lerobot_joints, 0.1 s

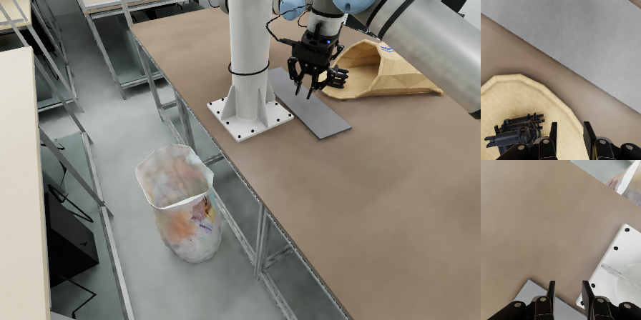R joints -22 -92 155 -107 76 -103, 5 -248 223, -8 6 -100, -48 87 9, 33. L joints -24 -141 -94 -79 -105 81, 348 -7 112, -3 0 -100, -43 90 1, 33. Camera -474 -682 634, 34 57 -75, 85 -52 -2
{"right_j1.pos": -21.8, "right_j2.pos": -91.7, "right_j3.pos": 154.5, "right_j4.pos": -107.1, "right_j5.pos": 75.6, "right_j6.pos": -102.7, "right_grip.pos": 38, "left_j1.pos": -23.6, "left_j2.pos": -140.6, "left_j3.pos": -93.9, "left_j4.pos": -78.5, "left_j5.pos": -104.5, "left_j6.pos": 80.9, "left_grip.pos": 37}

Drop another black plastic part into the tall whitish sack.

{"right_j1.pos": -21.7, "right_j2.pos": -91.7, "right_j3.pos": 154.5, "right_j4.pos": -107.1, "right_j5.pos": 75.6, "right_j6.pos": -102.7, "right_grip.pos": 37, "left_j1.pos": -28.1, "left_j2.pos": -147.7, "left_j3.pos": -85.3, "left_j4.pos": -79.2, "left_j5.pos": -106.0, "left_j6.pos": 74.2, "left_grip.pos": 37}
